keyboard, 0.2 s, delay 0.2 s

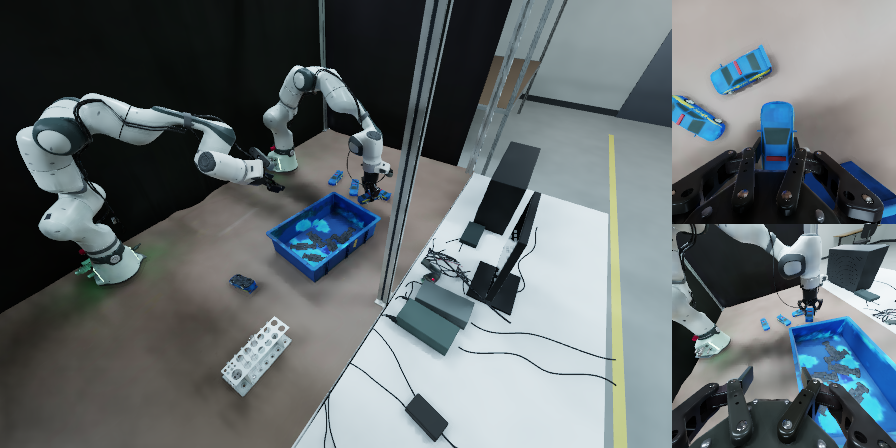R -247 705 1052, 48 63 60, 65 20 -73, 78. L 181 931 1256, 2 100 1, 46 0 -89, 50. Camera 1020, 0 67 75, 100 0 0

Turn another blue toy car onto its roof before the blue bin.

R> d2 w8 q2 l2 L> a43 r41 s11 k7 q6 j5 x40
